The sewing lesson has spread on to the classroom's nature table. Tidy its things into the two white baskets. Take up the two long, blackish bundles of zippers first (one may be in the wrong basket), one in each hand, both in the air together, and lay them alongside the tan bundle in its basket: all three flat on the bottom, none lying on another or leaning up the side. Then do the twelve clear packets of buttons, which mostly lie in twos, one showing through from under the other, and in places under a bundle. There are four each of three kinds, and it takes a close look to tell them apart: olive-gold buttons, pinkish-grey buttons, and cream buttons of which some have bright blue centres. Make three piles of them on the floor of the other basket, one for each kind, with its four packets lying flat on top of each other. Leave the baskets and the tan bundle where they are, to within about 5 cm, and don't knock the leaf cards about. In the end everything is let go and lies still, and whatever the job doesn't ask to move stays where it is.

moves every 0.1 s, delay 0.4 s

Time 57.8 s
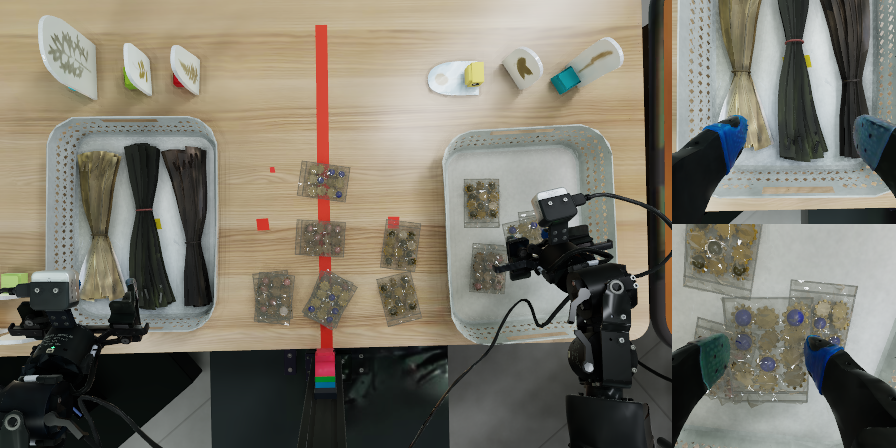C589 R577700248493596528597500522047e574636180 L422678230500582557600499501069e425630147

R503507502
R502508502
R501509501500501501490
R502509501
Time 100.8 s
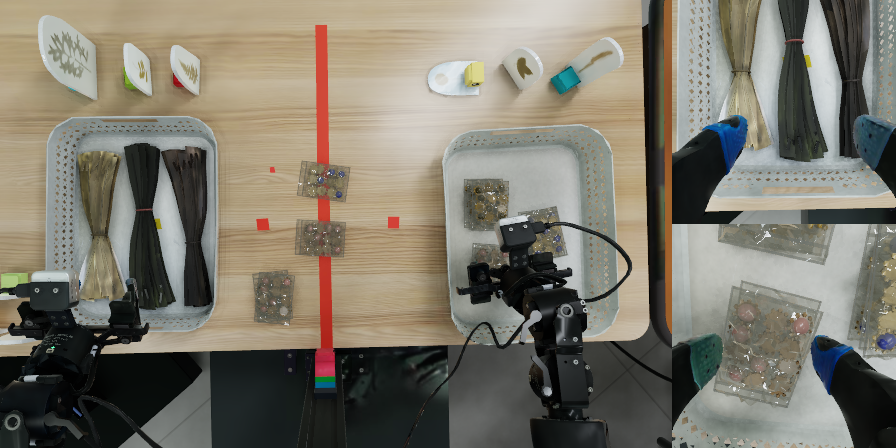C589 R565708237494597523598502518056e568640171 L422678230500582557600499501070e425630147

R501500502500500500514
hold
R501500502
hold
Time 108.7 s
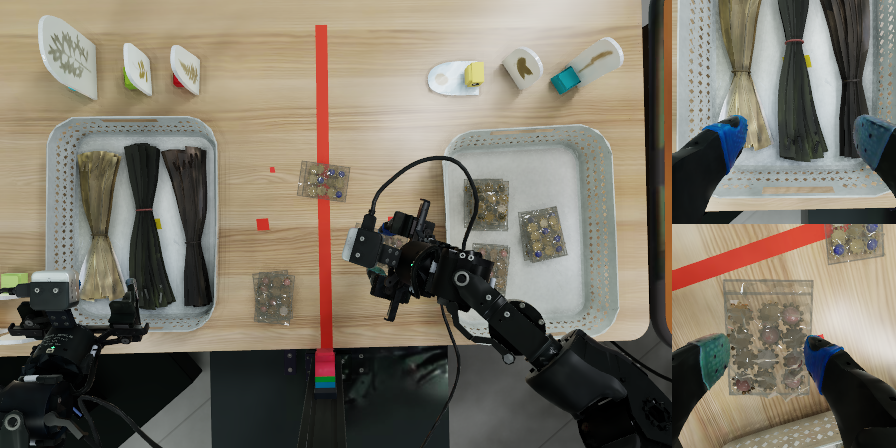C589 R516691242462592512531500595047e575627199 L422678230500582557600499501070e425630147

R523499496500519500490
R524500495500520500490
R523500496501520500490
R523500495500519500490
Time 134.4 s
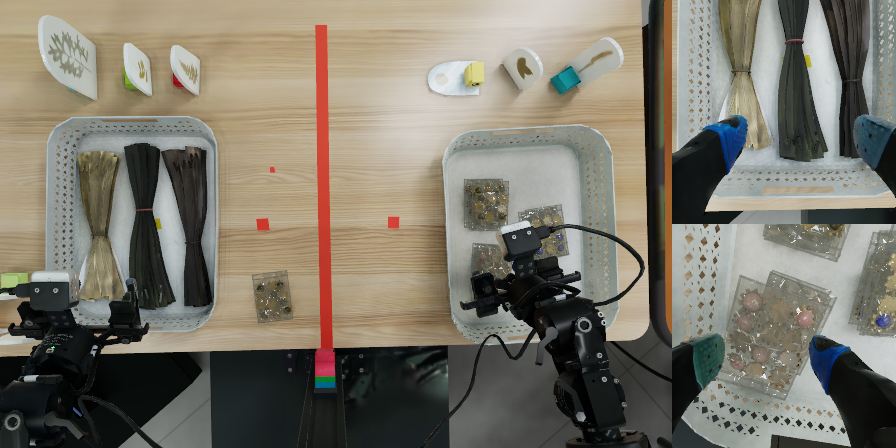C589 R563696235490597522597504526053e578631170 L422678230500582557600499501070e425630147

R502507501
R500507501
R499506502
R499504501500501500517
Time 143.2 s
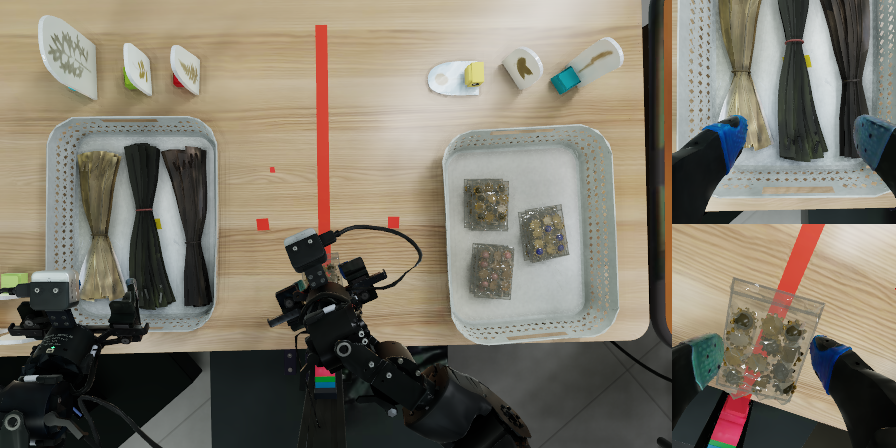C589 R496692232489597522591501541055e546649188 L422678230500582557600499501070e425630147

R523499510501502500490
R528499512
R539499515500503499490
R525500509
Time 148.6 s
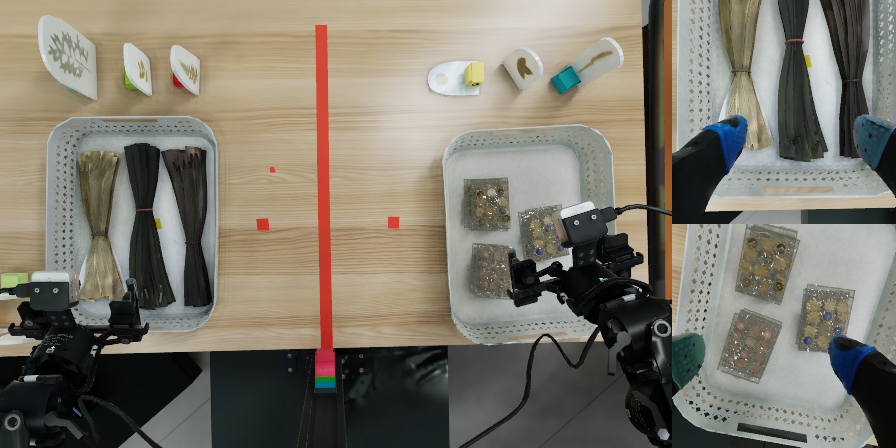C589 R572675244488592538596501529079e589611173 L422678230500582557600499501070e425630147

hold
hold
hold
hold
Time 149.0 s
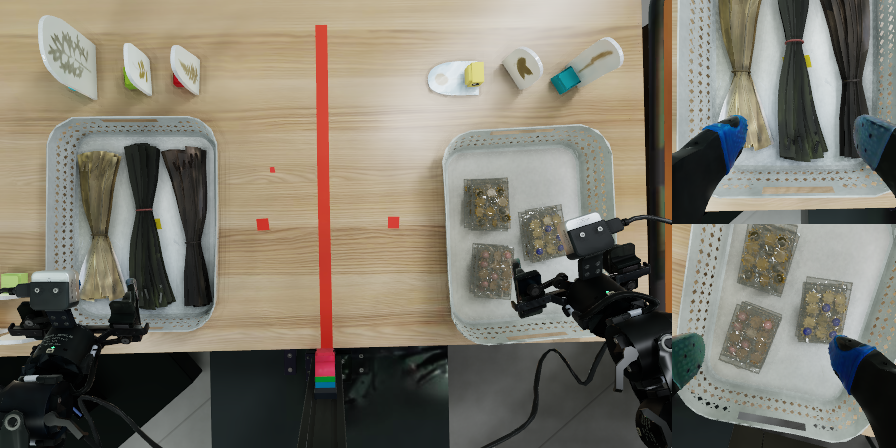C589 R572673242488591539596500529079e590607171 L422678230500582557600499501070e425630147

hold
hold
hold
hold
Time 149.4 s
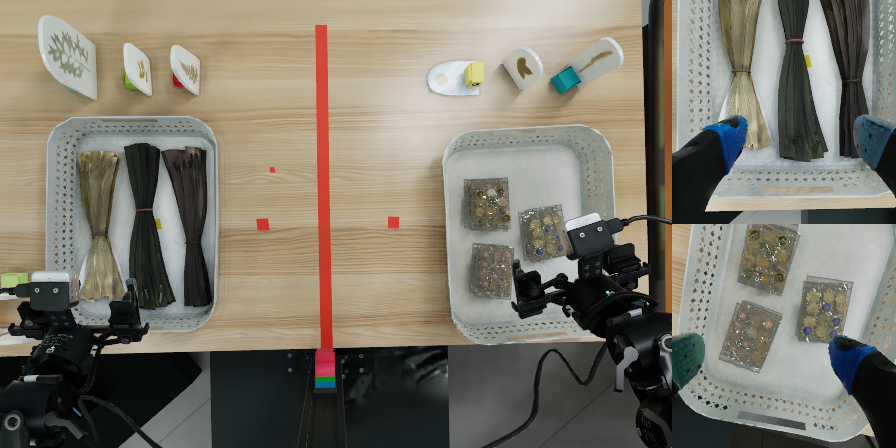C589 R572673242488592538596500530079e590607171 L422678230500582557600499501070e425630147

hold
hold
hold
hold
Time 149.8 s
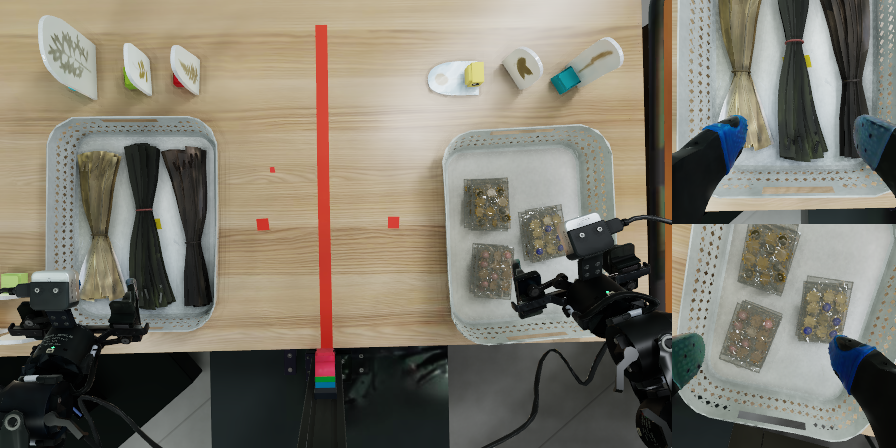C589 R572673242488592538595500530079e590607171 L422678230500582557600499501070e425630147

done
